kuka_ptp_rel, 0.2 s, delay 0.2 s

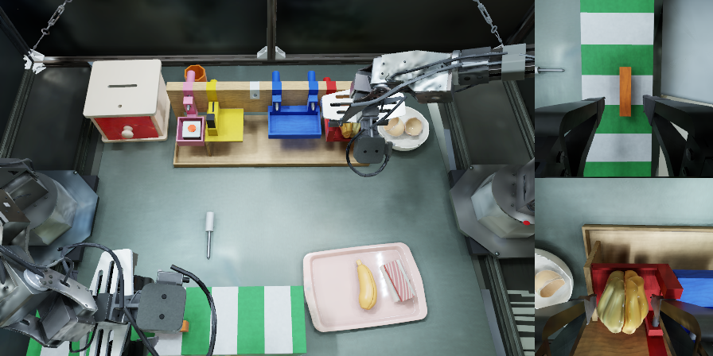R joints -20 0 27 -17 58 -101, 174 -158 98, 25 1 -97, -1 100 1, 57. L joints -45 -7 18 15 65 -51, -225 182 192, -1 -34 -94, -100 0 1, 37. Camera -289 26 770, 44 -1 -90, -2 -100 1

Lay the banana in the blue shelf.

R: PTP_REL {A1 1.46, A2 -1.97, A3 -3.97, A4 1.12, A5 5.81, A6 -0.52}
R: GRIP(52.6)
L: GRIP(37.7)
